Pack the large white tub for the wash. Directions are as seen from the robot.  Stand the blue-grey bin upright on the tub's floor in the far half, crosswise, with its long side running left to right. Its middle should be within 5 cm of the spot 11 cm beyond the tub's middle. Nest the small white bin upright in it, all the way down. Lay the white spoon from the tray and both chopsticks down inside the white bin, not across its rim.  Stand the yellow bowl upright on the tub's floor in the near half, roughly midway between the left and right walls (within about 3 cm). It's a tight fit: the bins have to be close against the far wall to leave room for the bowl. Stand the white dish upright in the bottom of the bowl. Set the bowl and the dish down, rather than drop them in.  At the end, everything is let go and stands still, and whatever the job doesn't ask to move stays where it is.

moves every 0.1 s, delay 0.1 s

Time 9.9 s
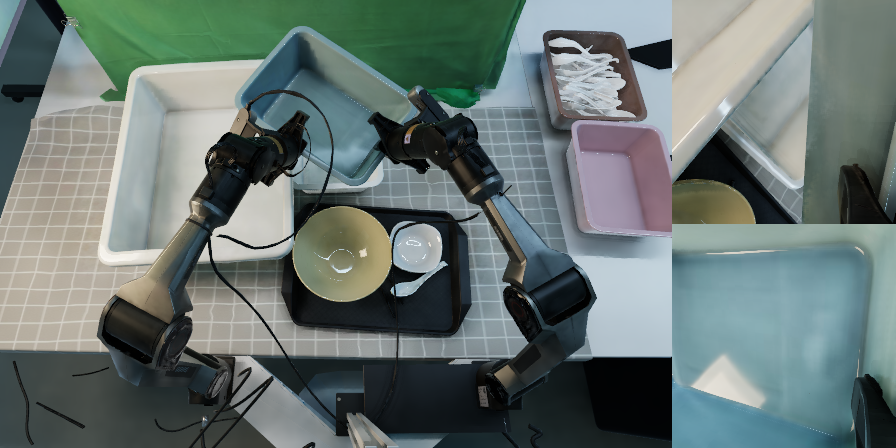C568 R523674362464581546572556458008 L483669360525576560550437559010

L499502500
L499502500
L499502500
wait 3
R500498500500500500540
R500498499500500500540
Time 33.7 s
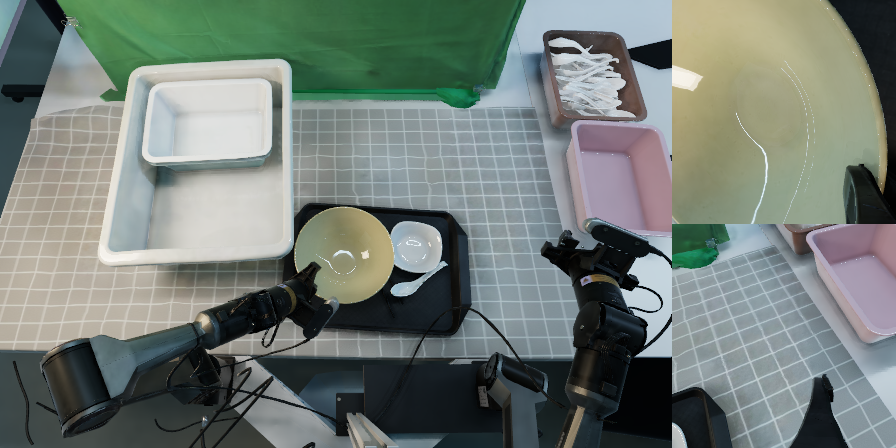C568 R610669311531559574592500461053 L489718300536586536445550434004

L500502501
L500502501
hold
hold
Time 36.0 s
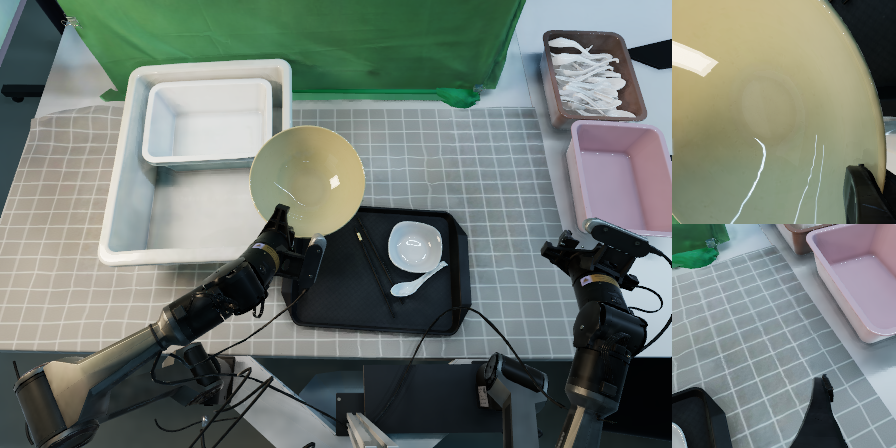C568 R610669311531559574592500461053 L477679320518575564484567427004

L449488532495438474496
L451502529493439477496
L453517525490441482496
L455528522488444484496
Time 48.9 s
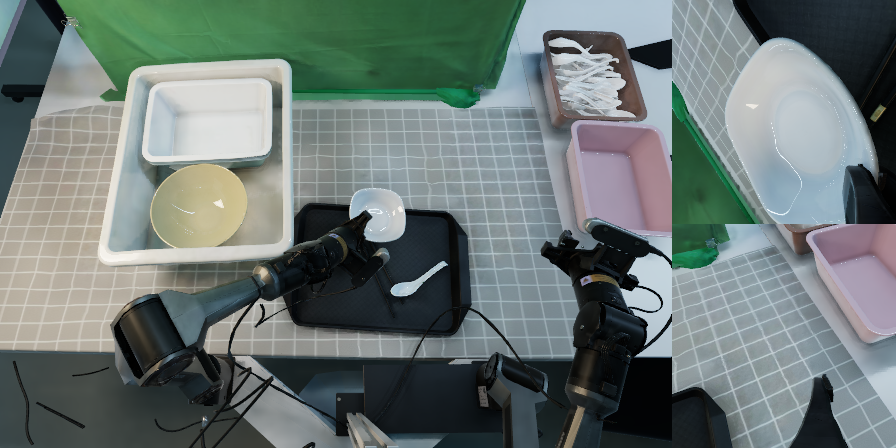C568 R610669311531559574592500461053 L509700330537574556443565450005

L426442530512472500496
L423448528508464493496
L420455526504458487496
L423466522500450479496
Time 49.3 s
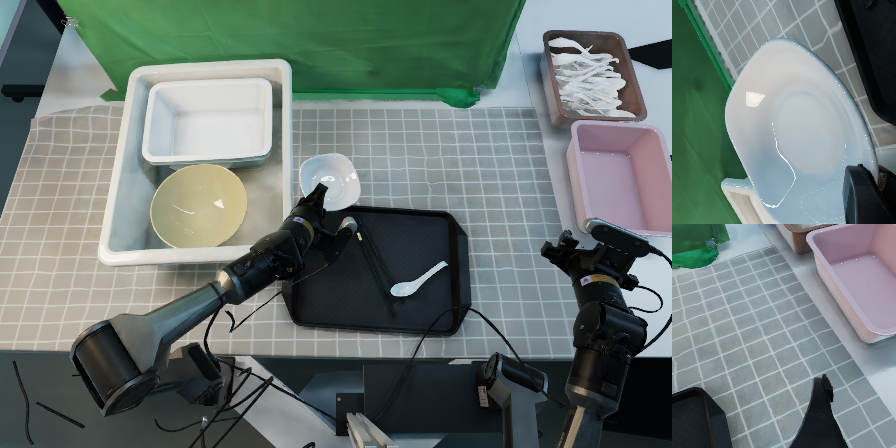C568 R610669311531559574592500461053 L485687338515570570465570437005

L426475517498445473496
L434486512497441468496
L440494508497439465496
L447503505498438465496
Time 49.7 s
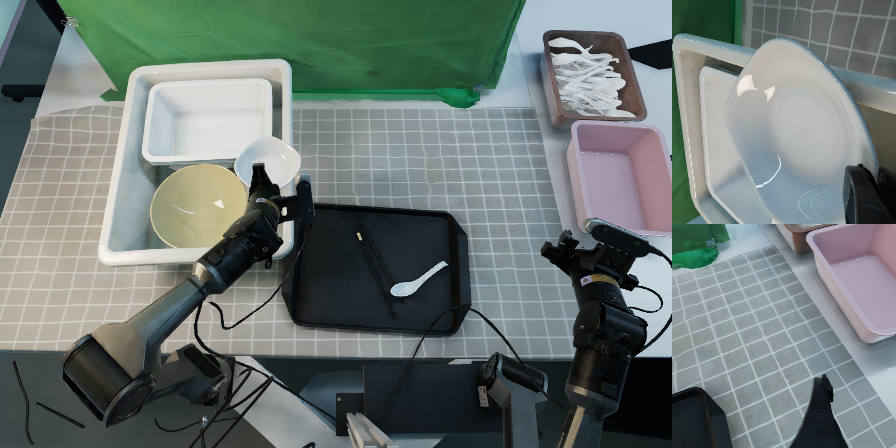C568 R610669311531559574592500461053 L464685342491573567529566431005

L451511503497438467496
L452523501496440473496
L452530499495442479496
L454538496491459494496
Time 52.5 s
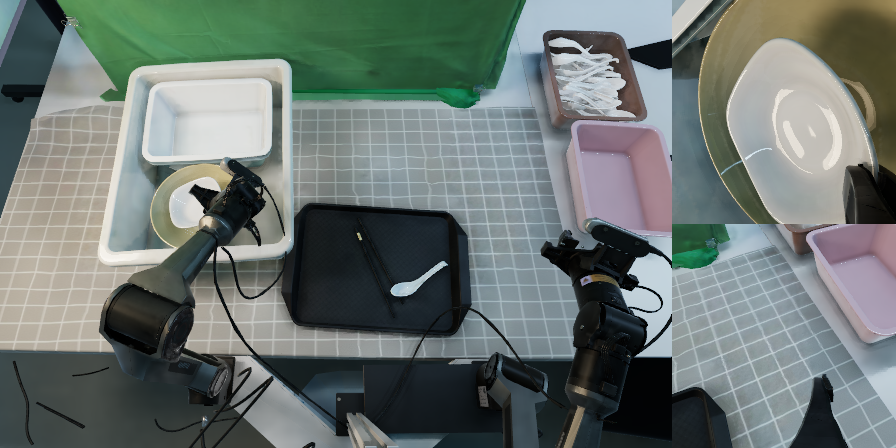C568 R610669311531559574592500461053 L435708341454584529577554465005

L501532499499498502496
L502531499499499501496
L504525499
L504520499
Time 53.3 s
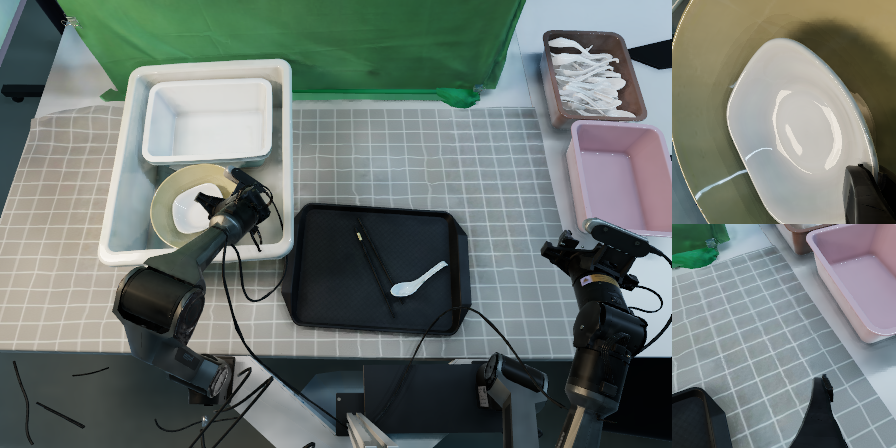C568 R610669311531559574592500461053 L434718342452583529576556468006

L503508497499501500506
L503509496
L502507497
L501505498
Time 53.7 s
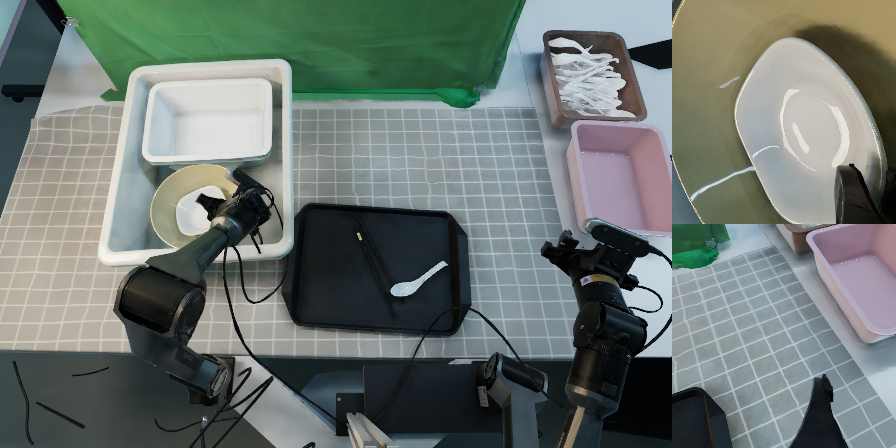C568 R610669311531559574592500461053 L435719341452583529576556467014

L501502499
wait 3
L501498499
L502496499
L504491497
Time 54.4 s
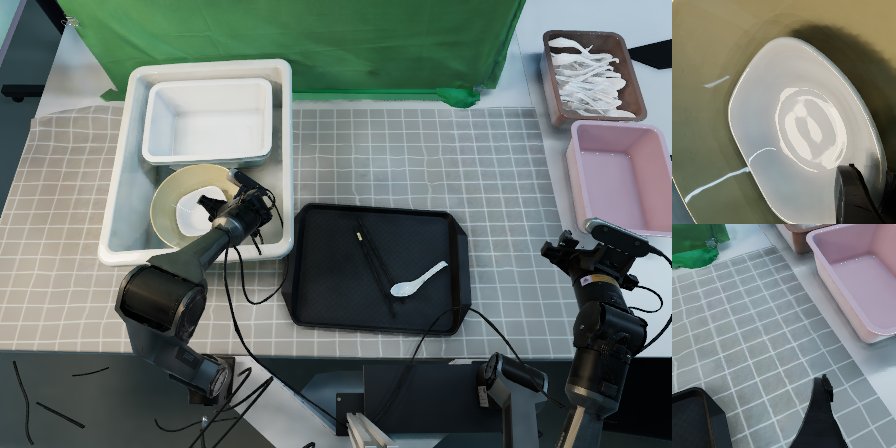C568 R610669311531559574592500461053 L435720341452583529576556467014

L505485496
L506476496
L506469496
L512459496501499495524
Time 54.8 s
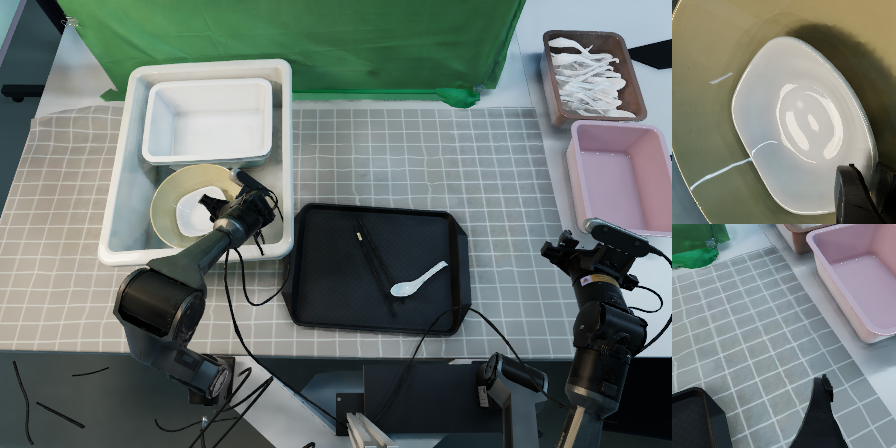C568 R610669311531559574592500461053 L437716340451582529575556466014

L517452495502500492524
L533446494504504484512
L547442493505508478500
L562445491505512475500
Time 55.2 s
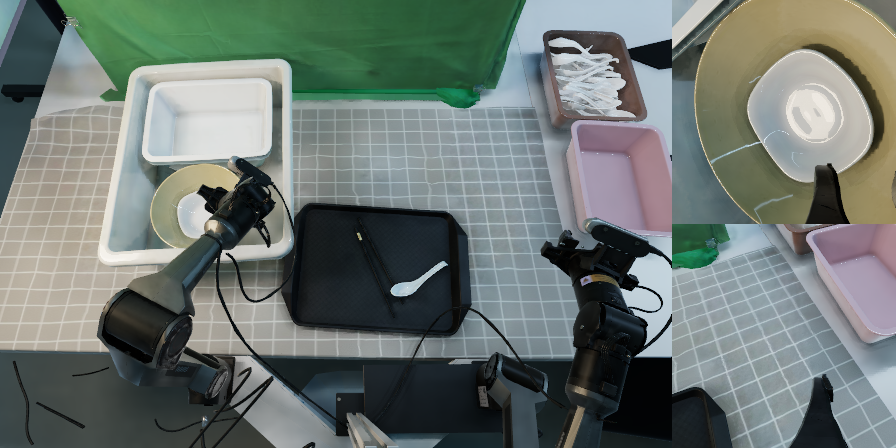C568 R610669311531559574592500461053 L445699339464587534581547465038

L571450489505515475500
L579462485502517477500
L583471483499519479500
L585485481495519482500
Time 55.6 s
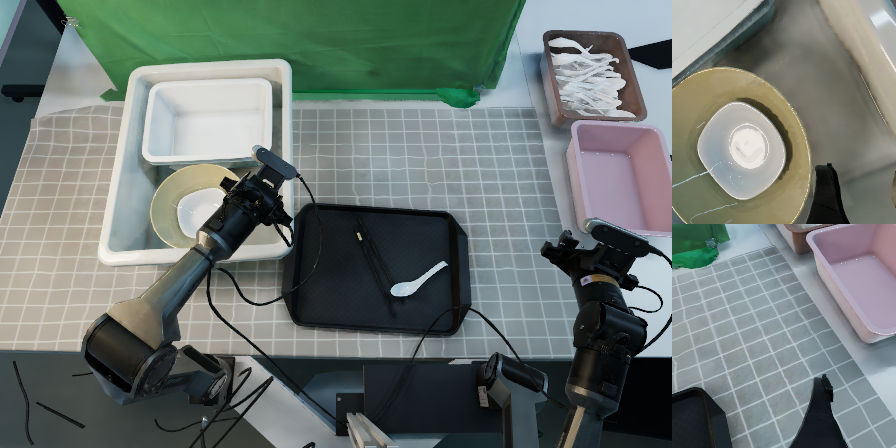C568 R610669311531559574592500461053 L469687335492591540583528452038

L585496480493518485500
L584512478489516489500
L583520477487515492500
L581527477487514495500
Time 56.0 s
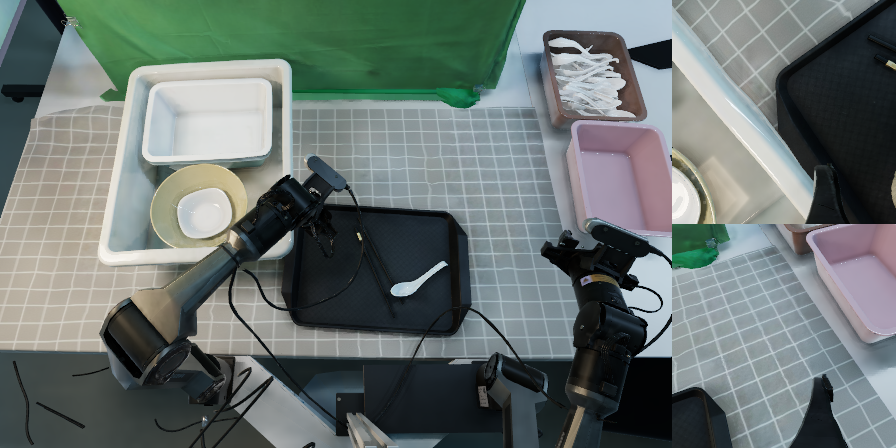C568 R610669311531559574592500461053 L496690329510595530575513435038

L578531476487513496500
L576533475489512497500
L575534474490511498500
L576533475493511498500
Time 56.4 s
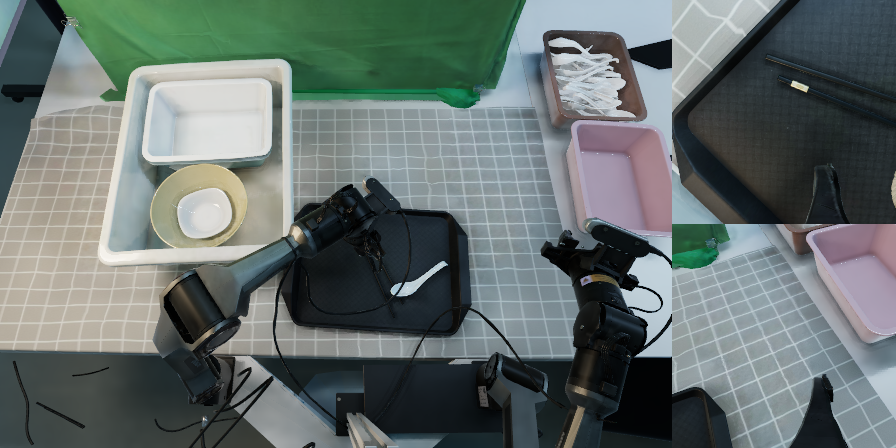C568 R610669311531559574592500461053 L520703321513598516565504424038

L577533475494510497500
L573532476497509497500
L570531476498508497500
L554523481500506497500
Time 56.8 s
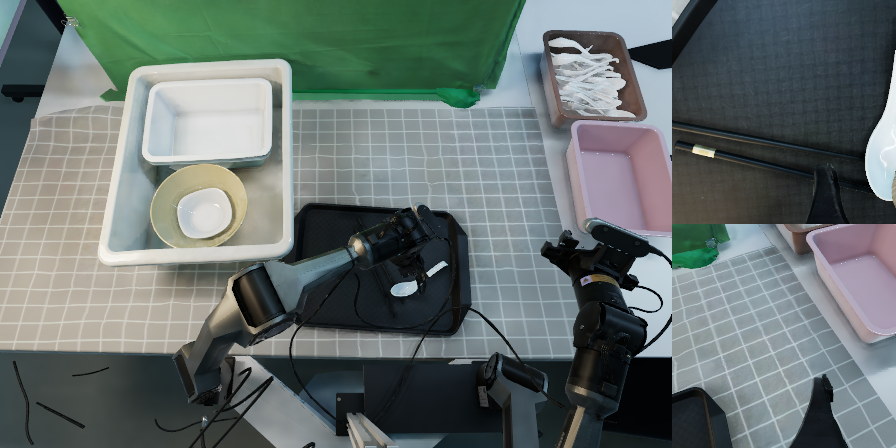C568 R610669311531559574592500461053 L543716313514598510555501417038

L540516486500504497500
L522505493
L512497498
L506493500
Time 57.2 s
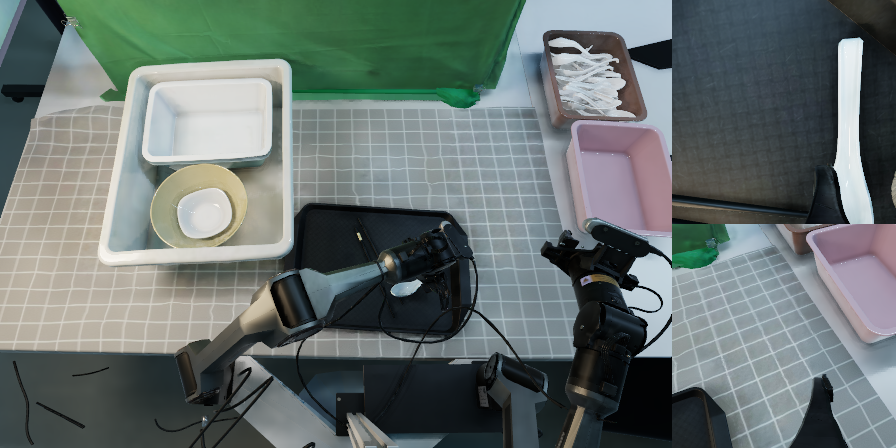C568 R610669311531559574592500461053 L552722309515598510552500415038

L505493500
L504493500
L504493500
L503494500
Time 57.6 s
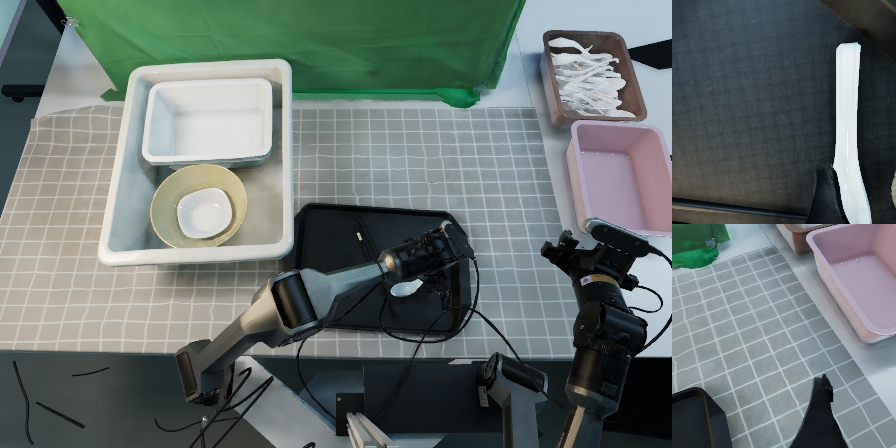C568 R610669311531559574592500461053 L552722309516598510553500415038

L502496500
L501497500
L501498499
hold
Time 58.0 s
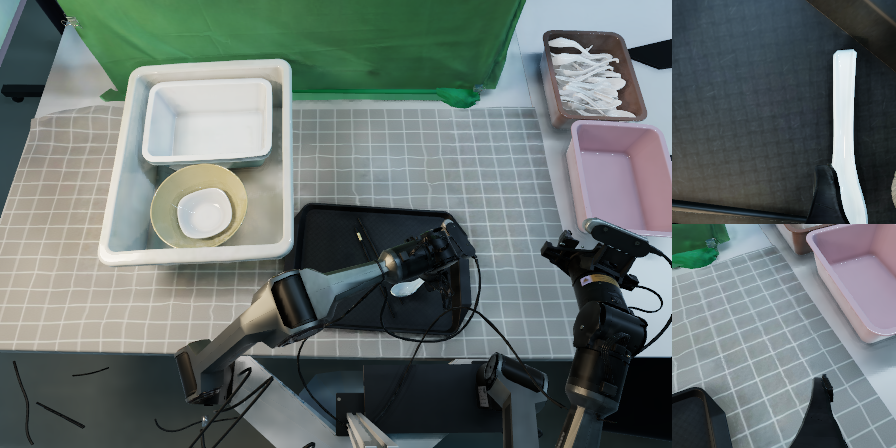C568 R610669311531559574592500461053 L553721309517598510553500415038

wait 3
L501505501
L502510502
L505522504500499500500
L508533506
L508535506
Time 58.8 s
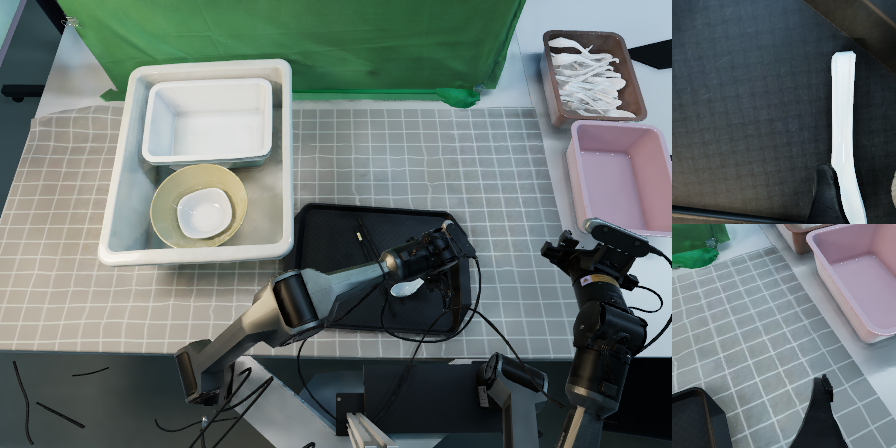C568 R610669311531559574592500461053 L554723309517598510553499415038

L507531506
L504520505
L502512504
L501507504
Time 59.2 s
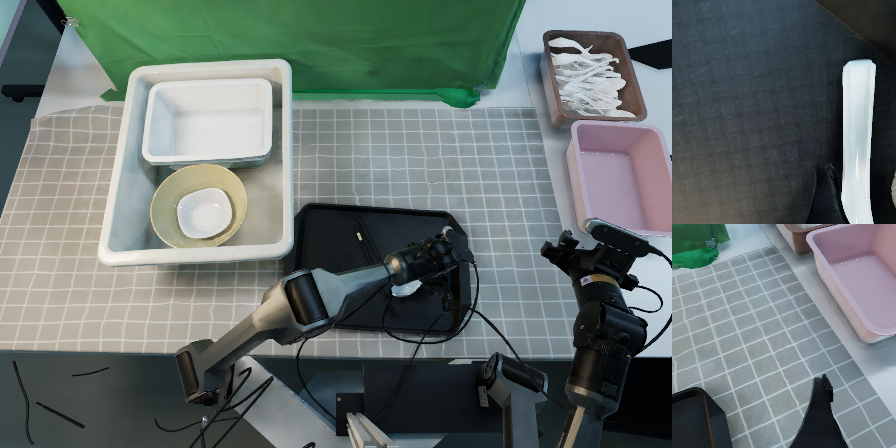C568 R610669311531559574592500461053 L556732310516598509552499415038

L500506504
L500506504500498500462
L500506503500498500462
L500506503500498500478
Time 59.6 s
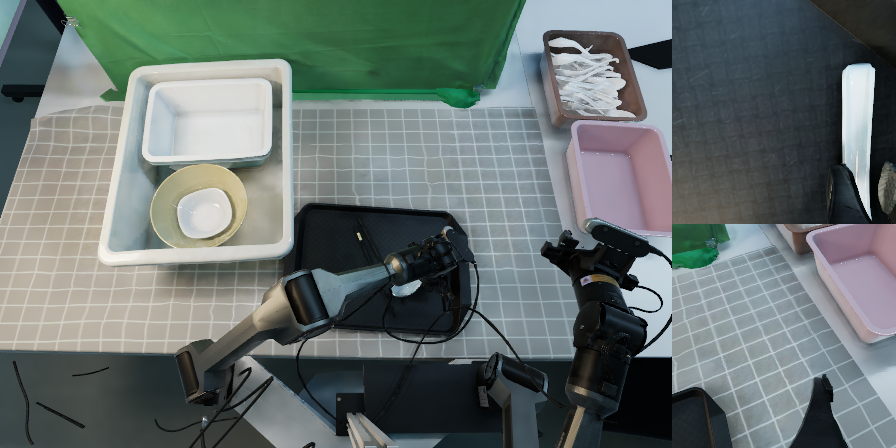C568 R610669311531559574592500461053 L556732310517598509553499415013

L500504503
L499504502
L499504501
L499504501
L499504501
L499503500
L499503500
L499503500
L499503500
L499503500
L499503500
L499502500
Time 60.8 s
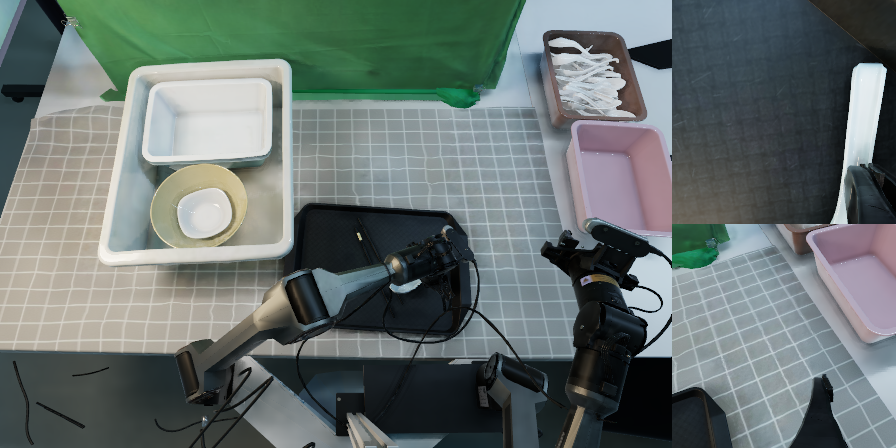C568 R610669311531559574592500461053 L557732310518598510554499416003

L499502500
L499502500
L499502500
L499502500
hold
L499502500
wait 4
L499501500500500501514
L499500499500500501507
L498492498
L496482497
L494471495500500500500
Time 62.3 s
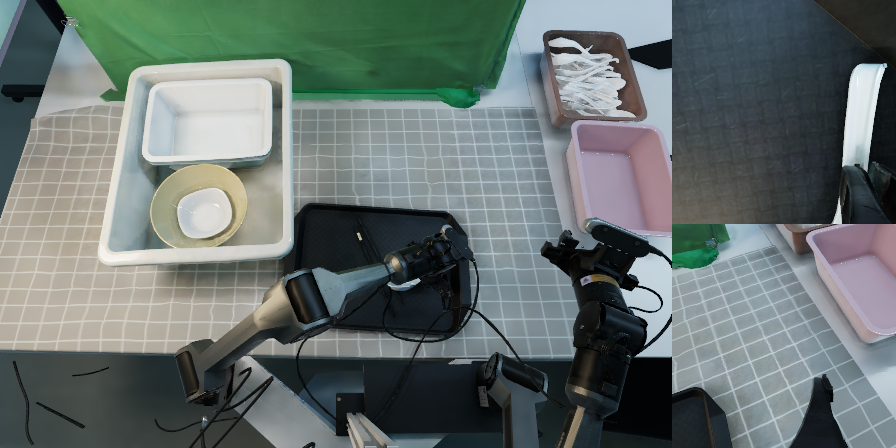C568 R610669311531559574592500461053 L556733311518598510554499416009

L493460494
L494458494501500499530
L497460496501501498530
L500468497502501497516
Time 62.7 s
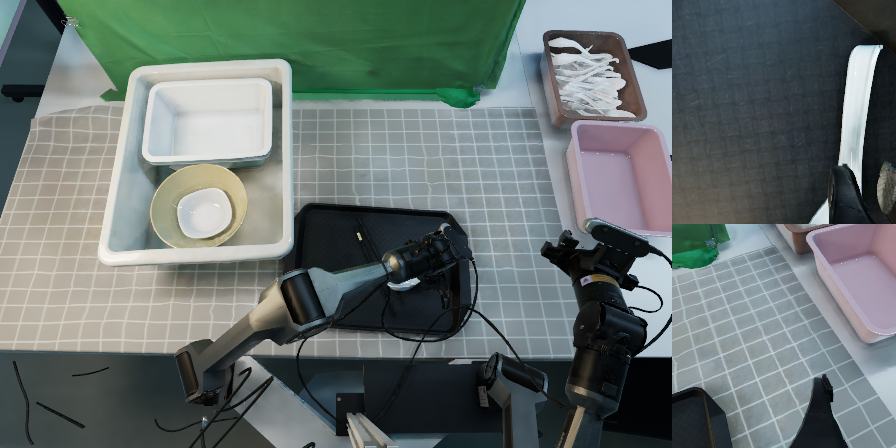C568 R610669311531559574592500461053 L553728310515598509555499416037

L502474497502501497500
L502476498502501497500
L502478498
L502478498
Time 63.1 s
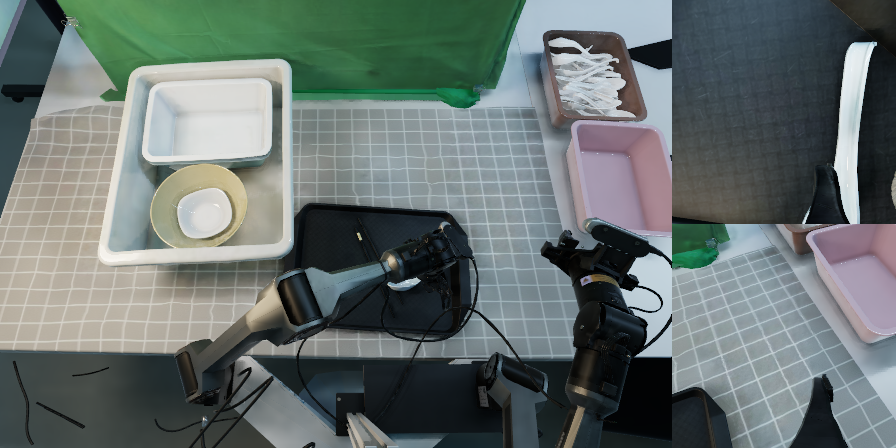C568 R610669311531559574592500461053 L553726310515598509555499416038

L503478497
L502481497
L502487498
L502493499
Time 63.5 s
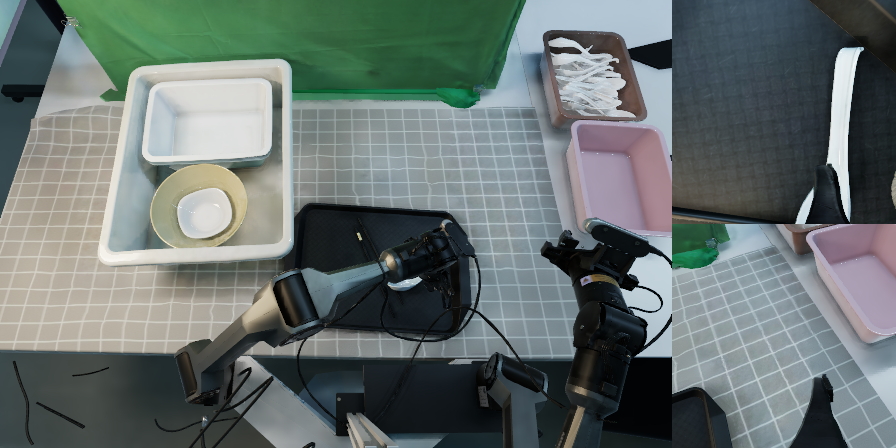C568 R610669311531559574592500461053 L554722310517598510554499416038

L502497500
hold
hold
hold
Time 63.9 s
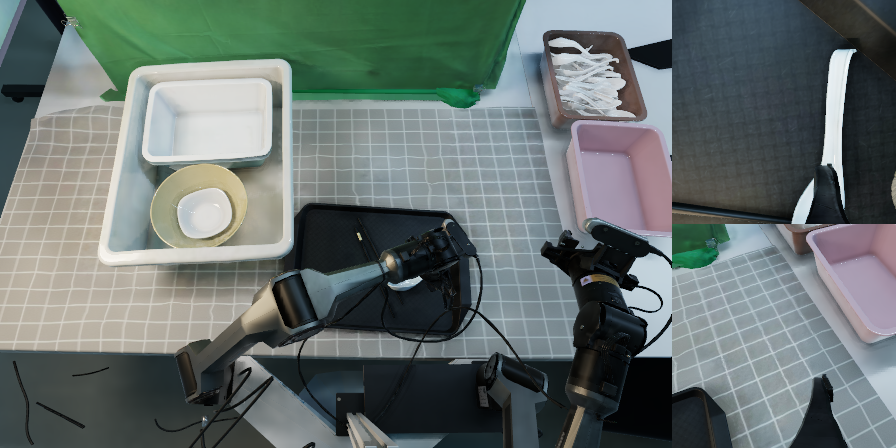C568 R610669311531559574592500461053 L554721309518598510554499416038

hold
L500507502500501501492
L501512503500502501492
L503524506500504501500
L504534509499506501500
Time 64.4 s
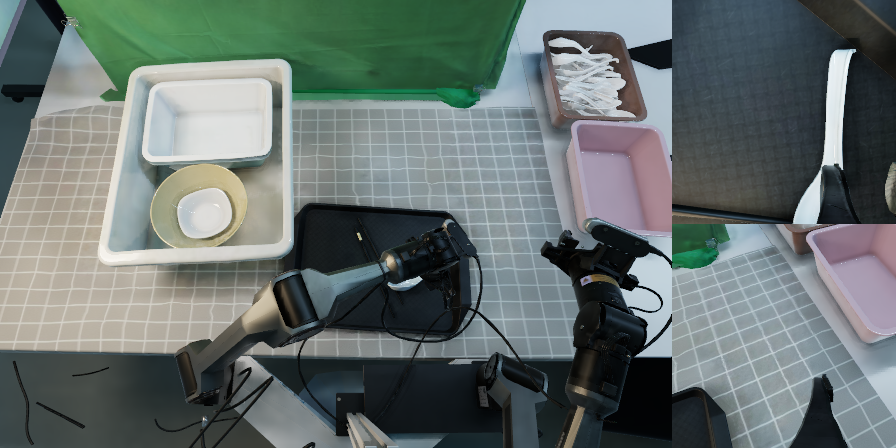C568 R610669311531559574592500461053 L554722310517598510553500415030

L505535510499505500500
L504531509499503500500
L503520506
L502513503
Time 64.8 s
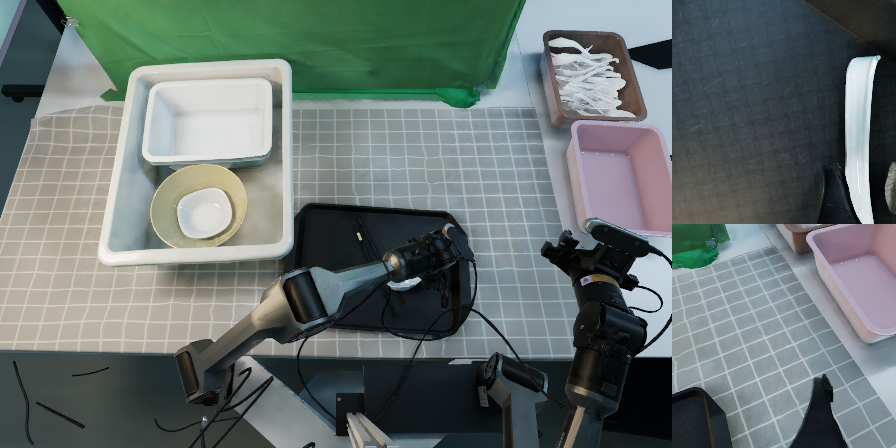C568 R610669311531559574592500461053 L555732312516598510547501412030

L502508502
L501506502
L501506501
L501506501
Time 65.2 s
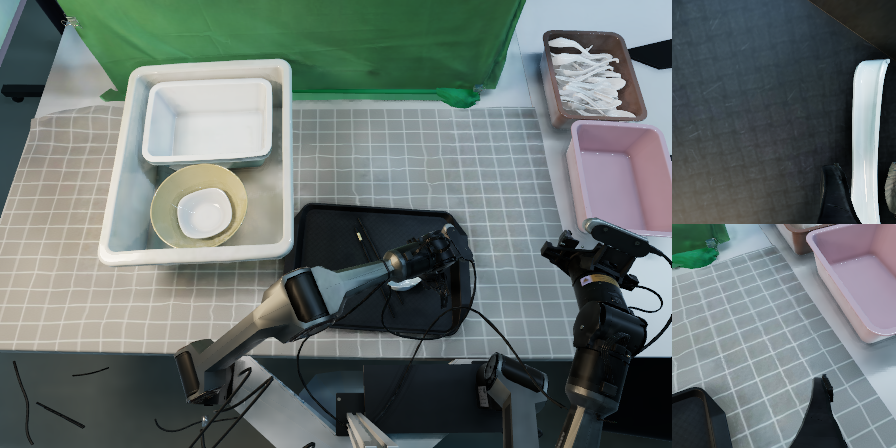C568 R610669311531559574592500461053 L555732312516598510547501412030

L500506501
L500505501
L499504500
L498503500
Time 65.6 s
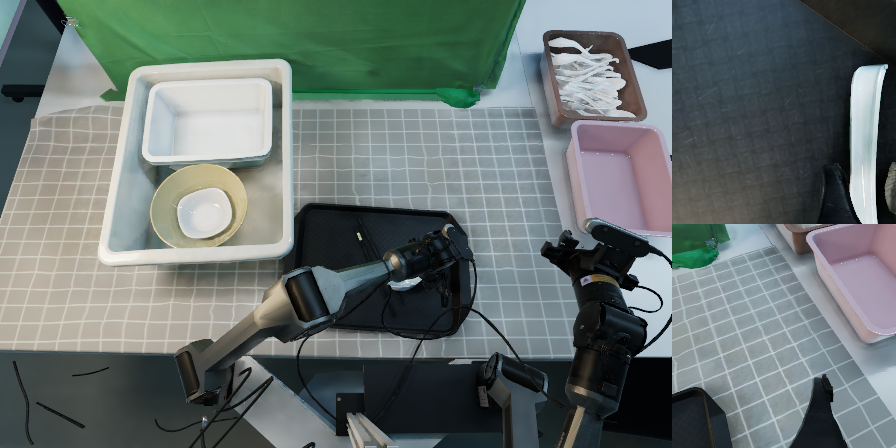C568 R610669311531559574592500461053 L556733312518598509548500412030

L499502500
hold
hold
hold
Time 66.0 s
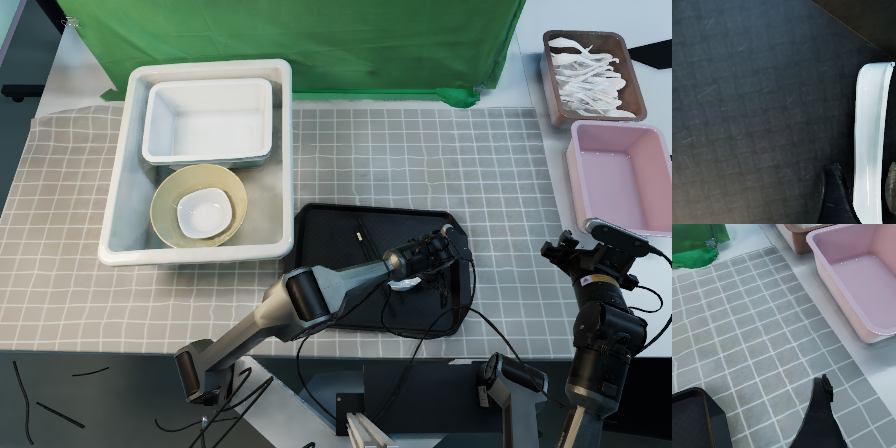C568 R610669311531559574592500461053 L556734312517598509548499412030

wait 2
L500500500
L500501500
L500502500500500500495
L500502500500500500495
L500502500500500500490
L500502500500500500490
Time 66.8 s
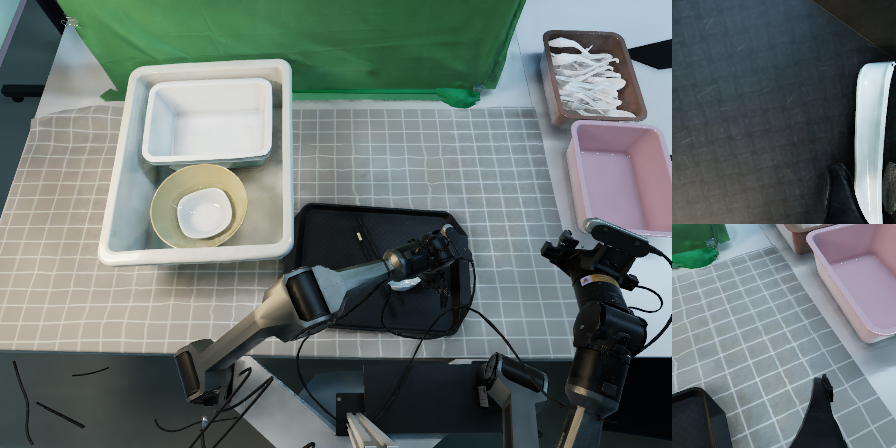C568 R610669311531559574592500461053 L556734312517598509548499412022

L500502500500500500490
L500502500500500500491
L500501500500500500493
L499501500500500500494
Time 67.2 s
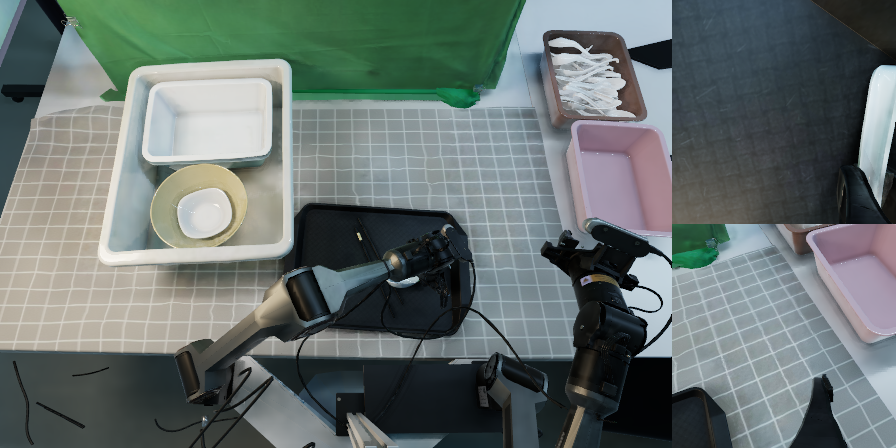C568 R610669311531559574592500461053 L556734312517598509548499412011

L499500500500500500495
L500501500500500500495
L500501500500500500505
L499500500
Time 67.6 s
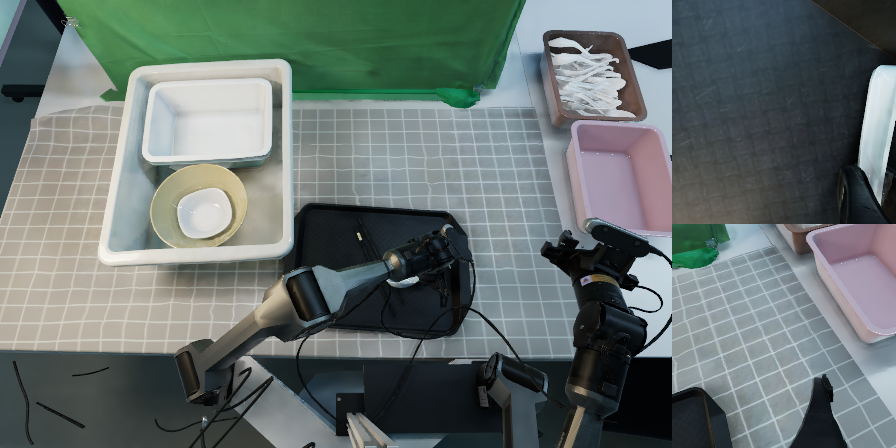C568 R610669311531559574592500461053 L556734312517598509548499412011

hold
hold
hold
hold
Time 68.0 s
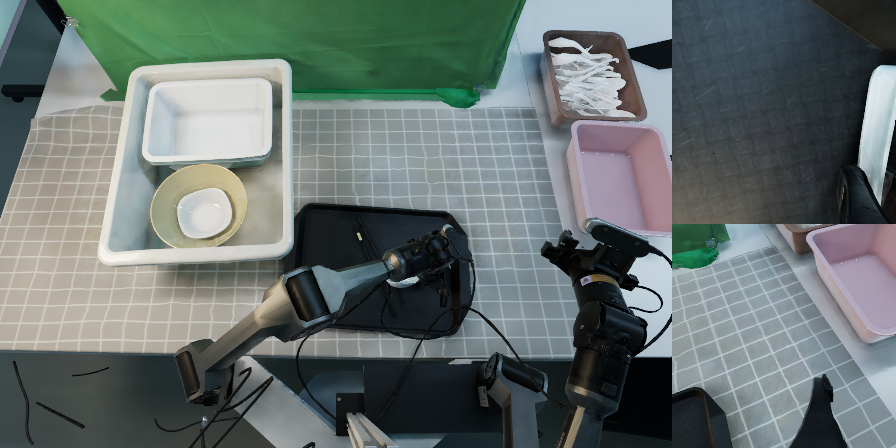C568 R610669311531559574592500461053 L556734312518598509548499412011

L499496500
L500491500
L493478506498496500500
L487466511497491499500
L473454526494480496500
L463447538493472493500
L452449547493466491500
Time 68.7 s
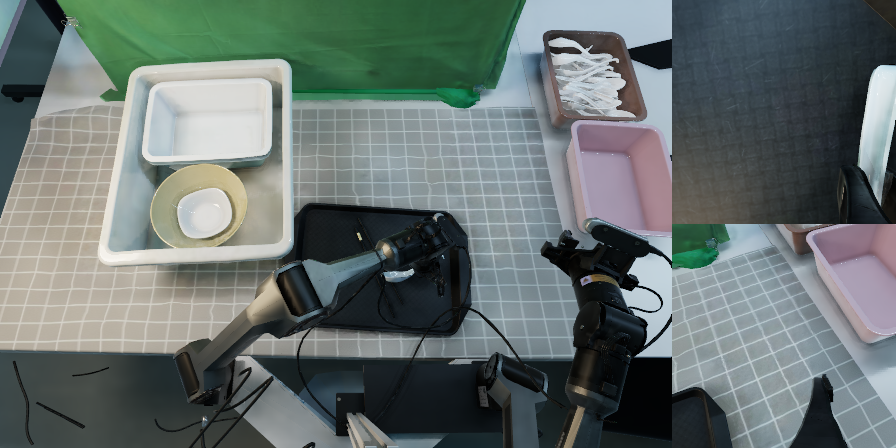C568 R610669311531559574592500461053 L549724319518598506561494421011

L445455550494464492500
L443459550495463492500
L443460549496463492500
L442461547497463491500
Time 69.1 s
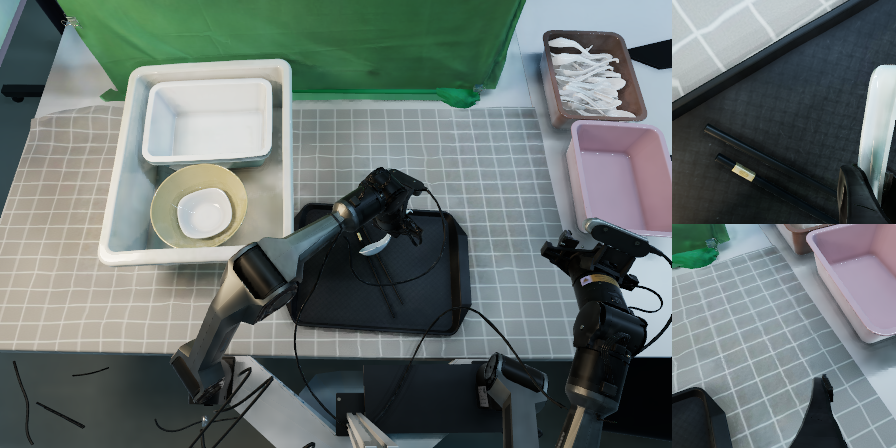C568 R610669311531559574592500461053 L533713336523597509585485449011

L441461546498463491500
L440461546498463490500
L439461546499462489500
L438462545500461488500
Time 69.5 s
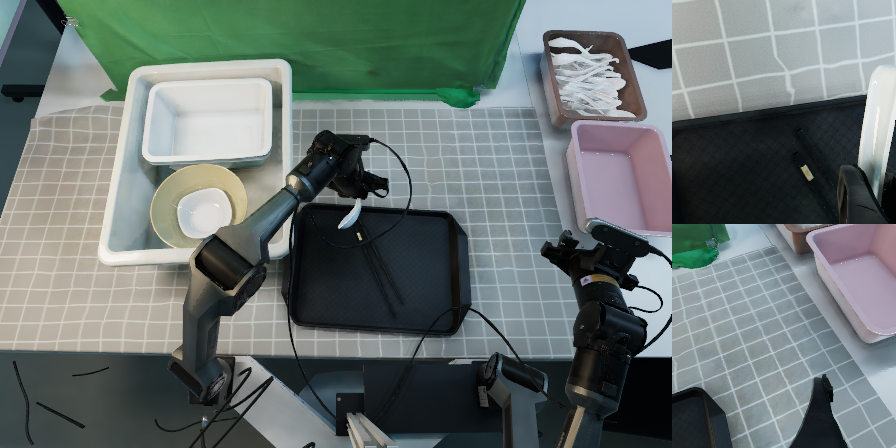C568 R610669311531559574592500461053 L513702353526595518596476489011

L438460545501461487500
L437461545502461486500
L436462546503461486500
L434467545503462486500
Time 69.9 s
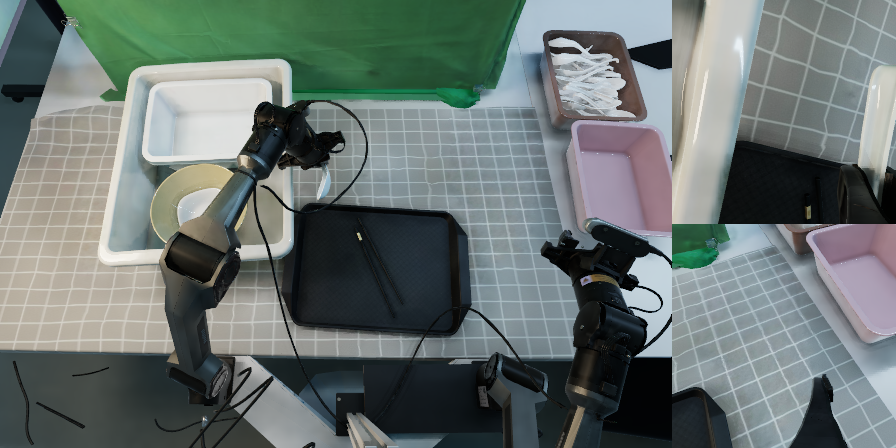C568 R610669311531559574592500461053 L488693370526591531586463536011

L433470545503462487500
L432480544503465489500
L431489544503467491500
L431504542502473496500
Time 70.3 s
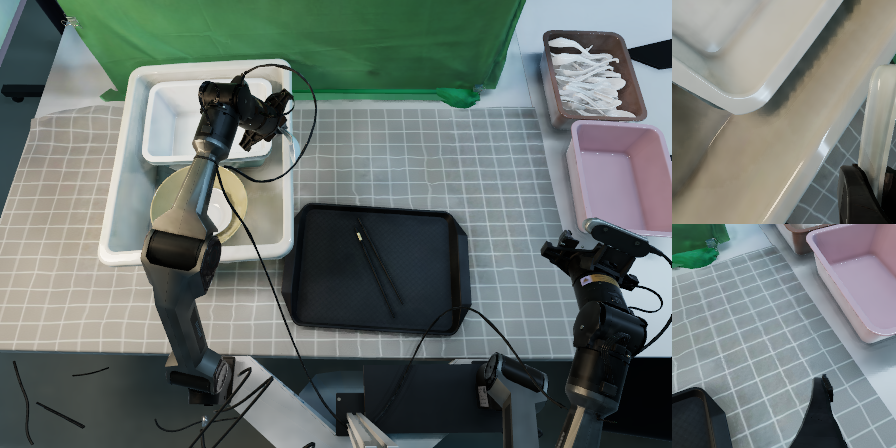C568 R610669311531559574592500461053 L465687386521587544559453566011

L432512541502477499500
L434523539502485507500
L434531537501492513500
L440540533500502520500
